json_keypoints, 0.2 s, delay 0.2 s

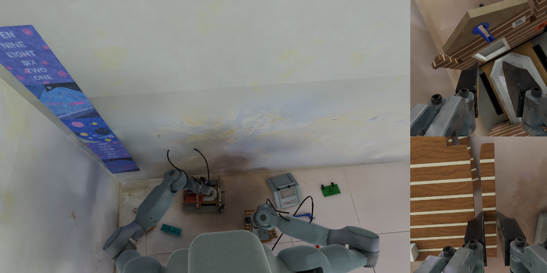R 223 -194 99, 11 15 -98, 4 99 15, 13. L 398 -16 151, 2 -57 -82, -84 44 -32, 24. Camera 64 36 1572, 41 -3 -91, -8 -100 -1
{"right": {"points": [209.8, -211.2, 217.3, 222.0, -209.7, 96.8, 223.2, -177.5, 101.8]}, "left": {"points": [396.0, 52.5, 249.1, 379.6, -6.5, 143.6, 416.2, -25.7, 157.7]}}

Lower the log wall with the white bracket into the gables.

{"right": {"points": [218.7, -209.1, 245.1, 241.0, -185.6, 129.1, 236.0, -166.7, 133.7]}, "left": {"points": [415.4, 58.0, 284.9, 406.0, -3.3, 180.0, 433.1, -28.4, 200.7]}}
